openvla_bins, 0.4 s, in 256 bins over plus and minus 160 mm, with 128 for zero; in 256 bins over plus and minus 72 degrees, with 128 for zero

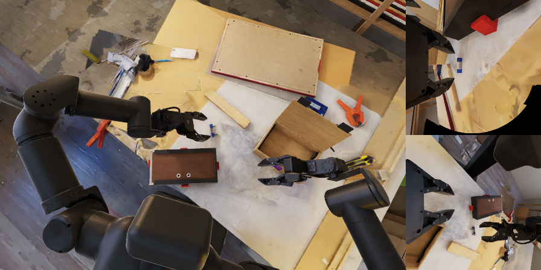R 217 133 806, -63 20 75, 5 -96 29, 47. L 19 -30 958, 69 9 72, -16 -94 28, 79. Camera 957, 1 -29 -96

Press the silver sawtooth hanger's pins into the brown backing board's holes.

128 128 128 128 128 128 110 133 129 131 128 128 128 189
